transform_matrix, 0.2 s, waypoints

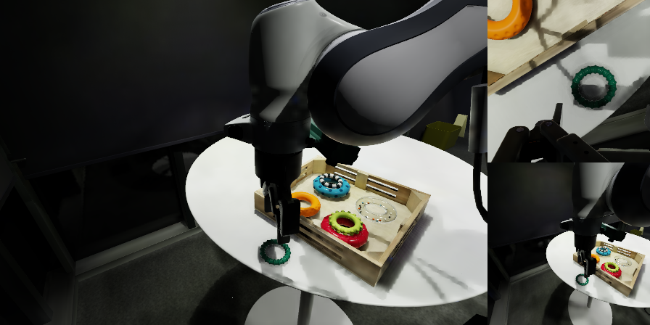R 546 345 79, -1 0 -100, -94 34 1, 82. Camera 279 551 396, 77 -42 -48, -49 -87 -4
matrix: -0.338 -0.941 -0.008 0.546 -0.941 0.338 0.000 0.345 0.003 0.007 -1.000 0.079; gripper: 0.082

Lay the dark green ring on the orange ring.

matrix: -0.340 -0.940 -0.002 0.545 -0.940 0.340 0.001 0.344 -0.001 0.002 -1.000 0.045
